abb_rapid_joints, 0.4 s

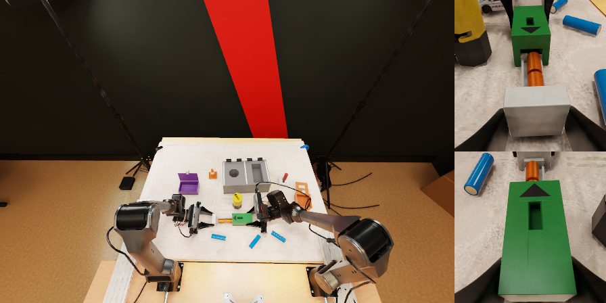R joints 30 93 -31 2 -44 -56, 220 -27 25, -2 78 -62, 100 3 -1, 44. L joints 3 103 -30 27 65 89, 217 146 24, 0 -92 -40, -100 -1 1, 44. Camera -68 43 876, 63 4 -77, 2 -100 -3
T_ROB_R: MoveAbsJ [30.4,93.0,-31.3,2.0,-43.8,-55.7], vmax, fine, tool0;
T_ROB_R: g_MoveTo 43.9;
T_ROB_L: MoveAbsJ [2.6,103.2,-29.7,27.4,65.5,89.2], vmax, fine, tool0;
T_ROB_L: g_MoveTo 43.9;

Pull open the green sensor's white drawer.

T_ROB_R: g_MoveTo 0.0;
T_ROB_L: MoveAbsJ [3.1,103.4,-30.0,28.6,65.4,90.4], vmax, fine, tool0;
T_ROB_L: g_MoveTo 0.0;
